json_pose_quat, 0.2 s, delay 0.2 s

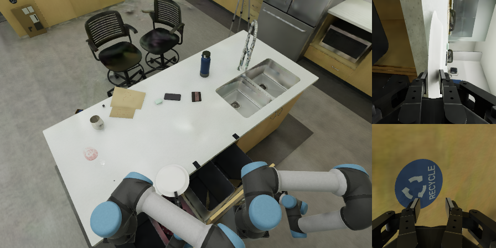R 247 -538 -131, 56 61 -57, -47 -33 -82, 40. L 197 57 22, 96 22 -17, 16 4 99, 16. Camera -127 4 1338, 55 -2 -84, -4 -100 0
{"right": {"position": [0.247, -0.538, -0.131], "rotation": [0.444, -0.802, 0.374, -0.142], "gripper": 0.040}, "left": {"position": [0.197, 0.057, 0.022], "rotation": [0.401, 0.475, 0.599, 0.505], "gripper": 0.016}}

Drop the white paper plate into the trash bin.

{"left": {"position": [0.177, 0.052, 0.136], "rotation": [0.399, 0.478, 0.598, 0.506], "gripper": 0.000}}
